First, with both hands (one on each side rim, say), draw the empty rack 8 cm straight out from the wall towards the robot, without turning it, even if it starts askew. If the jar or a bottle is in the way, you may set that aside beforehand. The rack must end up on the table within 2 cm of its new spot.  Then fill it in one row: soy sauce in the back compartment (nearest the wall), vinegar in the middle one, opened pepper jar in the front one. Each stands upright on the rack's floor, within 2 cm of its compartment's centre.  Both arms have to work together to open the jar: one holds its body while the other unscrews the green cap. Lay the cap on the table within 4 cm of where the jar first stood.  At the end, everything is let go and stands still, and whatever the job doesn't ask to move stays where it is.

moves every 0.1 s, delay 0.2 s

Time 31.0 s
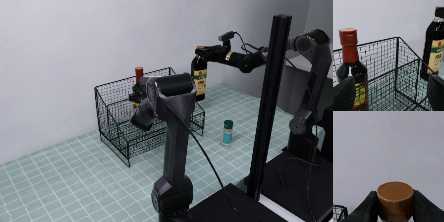C529 R532605579427501568568500573032 L491622506510507599599497490070

R516426484503511513490 L528519452491499503500
R519424483503510513490 L528520452490500503500
R519425480503508512490 L527521453490501503505
R518429478502507511490 L526521454490502503505
R510433472500504510490 L520519462492502503500
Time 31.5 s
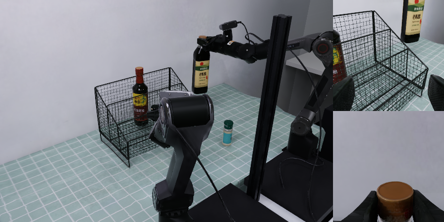C529 R534590570435500576576500565032 L507629485514519597599498486072

R502437467499501509490 L515516469493502503500
R492442464499498510490 L505510482495500503500
R485446462499495510490 L498505491497499502500
R474461467499493509490 L494502497499498502500
R464476471499492508490 L494500499
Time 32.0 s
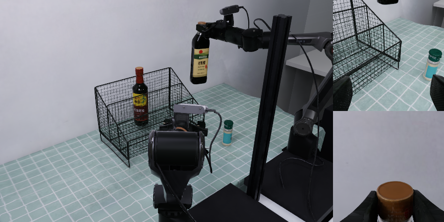C529 R529574555433499574574501567032 L515634474519526595598498481074

R458487475499491507490 L494500499500498502500
R456490476499490508490 L494499500500497502500
R457486477499490509490 L494499500500497502500
R459481477499490511490 L493499500500497502500
R462479477499490511490 L493500500499498502500
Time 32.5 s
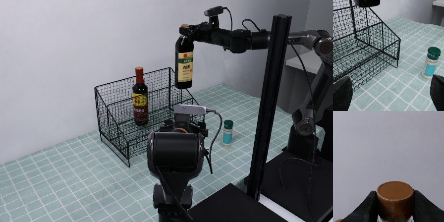C529 R510578544424502565565500576032 L515635474519526595598498481074

R465479478499491511490 L493500499
R469478480499492510490 L493500499
R473478483499493510490 L493499500500497502500
R477479485498494510490 L493499501500497501500
R479481486498495510490 L492499501500497502500
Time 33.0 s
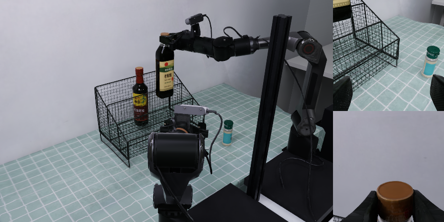C529 R493583535417501556556500583032 L516635473520527594598498480074

R484482490498496511490 L493500500500497502500
R488482492498497513490 L494500500
R495488497498499513490 L494500500499498502500
R501494501498500512490 L494500500
R505500504499501512490 L494500500
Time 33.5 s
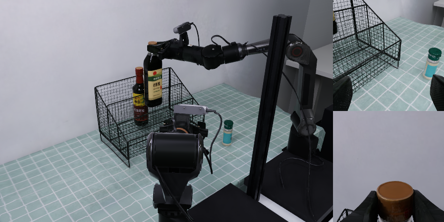C529 R483589529413500550550501587032 L515634474519526595598498481074

R505503505499502512490 L493499500500497502500
R505503505499502513490 L492499501500497502500
R505502505499502514490 L492499501500497502500
R504498505499502514490 L493499500500497502500
R504494504499502514490 L493499500
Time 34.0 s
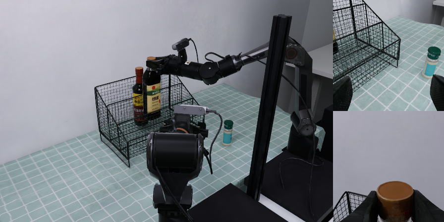C529 R483605529413501550550500587032 L515635473519527594598498481074

R504490504499502514490 L493499500500497502500
R503486505499501514490 L493500500
R502488505498501512490 L494500500
R500491505497501509490 L494500500
R499497505496501506490 L494500500
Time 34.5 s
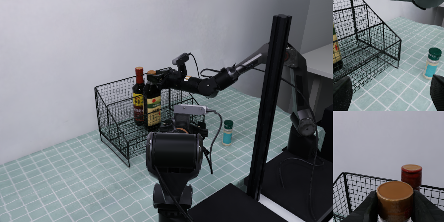C529 R483617528413501549549500587032 L515634474519526595598498481074

R497506505494501503490 L494500500
R497504505494501503490 L494501500
R498502505495501503490 L494501500
R498502505494501503490 L494501500
R498502505494501503490 L494501500
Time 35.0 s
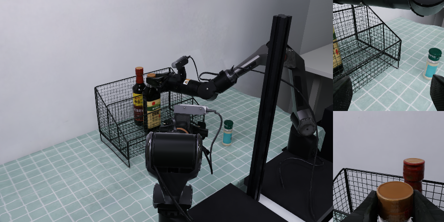C529 R483618528413500549549500587032 L515634474518526595598498482074

R498502505494501503490 L494501500
R498502505494501503490 L494501500
R498502505494501503490 L494501500
R498502504495500503490 L494501500
R499502503495500503490 L494501500
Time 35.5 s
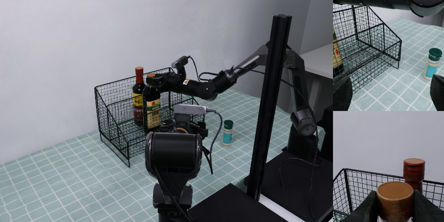C529 R482618528413500549549500587032 L515634474518526595598498482074

R500502502495500502490 L494501500
R499502500496499501490 L494501500
R499502499496499501490 L494501500
R499502499496499501490 L494501500
R499502499496499501490 L494501500
R499502499496499501490 L494501500
R499502499496499501490 L494501500
R499502499497499501490 L494501500
R499502499 L494501500
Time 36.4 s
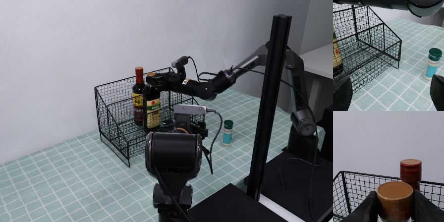C529 R482617530414499550550503586033 L515634474518526595598498482074

R499502498 L494501500
R499502497 L494501500
R499502497 L494501500
R498502497 L494501500
R498502496 L495501499
